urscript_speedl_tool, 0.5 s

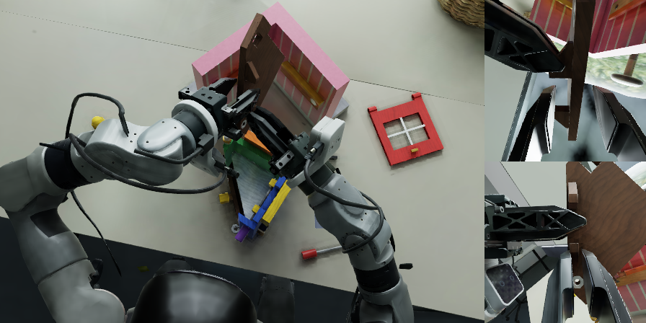R 15 670 242, -67 -18 72, 57 50 65, 8. L 0 651 271, 57 48 67, -82 28 49, 34. Camera 936, 0 97 25, 100 0 0

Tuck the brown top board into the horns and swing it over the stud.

speedl(in_tool([0.000, 0.000, 0.000, 0.00, 0.00, 0.00]), a=5) # right
rq_move(255) # right
speedl(in_tool([0.001, -0.002, 0.000, 0.00, -0.01, 0.01]), a=5) # left
rq_move(255) # left
